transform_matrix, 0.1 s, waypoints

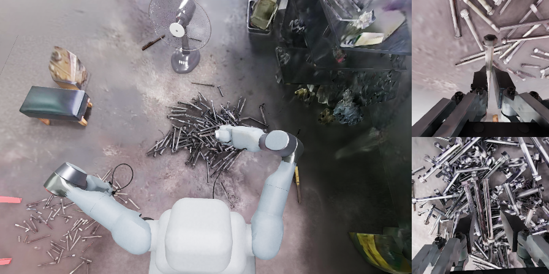R 593 -90 255, 41 4 -91, -90 -16 -41, 35. L 241 652 141, 23 40 -89, -68 72 14, 8. Camera 56 -19 1564, 36 2 -93, 4 -100 -1
right matrix: 0.160 -0.899 0.407 0.593 -0.987 -0.159 0.037 -0.090 0.031 -0.407 -0.913 0.255; gripper: 0.035
left matrix: -0.696 -0.679 0.232 0.241 -0.570 0.720 0.396 0.652 -0.436 0.143 -0.888 0.141; gripper: 0.008

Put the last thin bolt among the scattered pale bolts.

right matrix: 0.158 -0.898 0.411 0.593 -0.987 -0.156 0.038 -0.091 0.030 -0.411 -0.911 0.255; gripper: 0.036
left matrix: -0.526 -0.842 0.121 0.173 -0.673 0.499 0.545 0.720 -0.519 0.206 -0.830 0.148; gripper: 0.000
